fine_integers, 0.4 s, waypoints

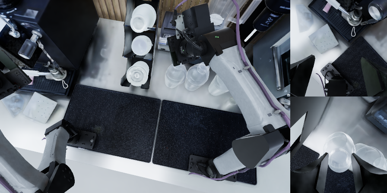R 375 -74 210, 48 29 -83, 53 -85 1, 43. L 118 430 298, 51 52 -69, 72 -70 0, 87. Camera 17 -15 740, 31 7 -95, 21 -98 0
37538,-7359,21010,-27522,-7901,-8467,4284,11757,43005,29800,-24301,-10231,-10425,8653

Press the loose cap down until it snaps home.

37294,-7514,20873,-27604,-7926,-8297,5546,11758,43005,29801,-24299,-10229,-10431,8676
